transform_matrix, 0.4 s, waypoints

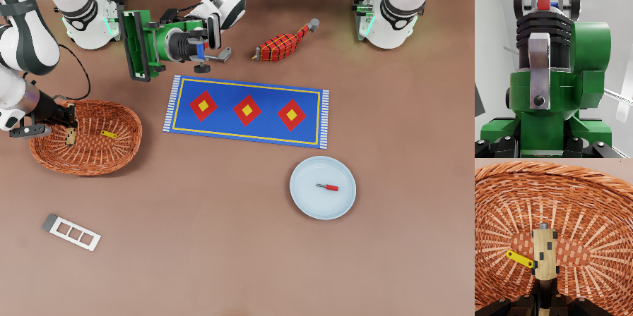R 411 -495 113, -6 17 -98, 11 -98 -18, 13. L 308 -181 356, 72 -33 61, -66 -7 75, 41. Camera 844 27 1039, -33 -2 -94, -2 100 -2
right matrix: 0.992 0.113 -0.064 0.411 0.123 -0.977 0.173 -0.495 -0.043 -0.179 -0.983 0.113; gripper: 0.013
left matrix: 0.203 -0.662 0.722 0.308 0.943 -0.067 -0.326 -0.181 0.264 0.747 0.610 0.356; gripper: 0.041

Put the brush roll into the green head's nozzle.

right matrix: 0.990 0.121 -0.071 0.407 0.133 -0.970 0.203 -0.492 -0.044 -0.210 -0.977 0.112; gripper: 0.000
left matrix: 0.203 -0.660 0.723 0.308 0.943 -0.067 -0.326 -0.181 0.264 0.748 0.609 0.355; gripper: 0.001
